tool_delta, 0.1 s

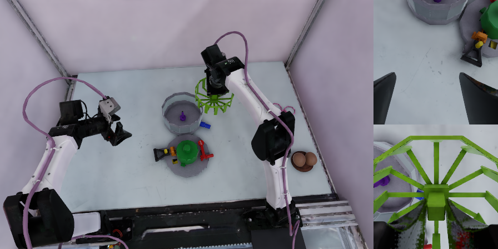R 102 753 572, -1 87 50, 100 -1 4, 20. L -250 746 418, 69 50 53, 61 1 -80, 83. Camera 923, -1 87 49, 100 1 0

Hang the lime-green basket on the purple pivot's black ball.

R496443502515501475487 L500500500500500500501
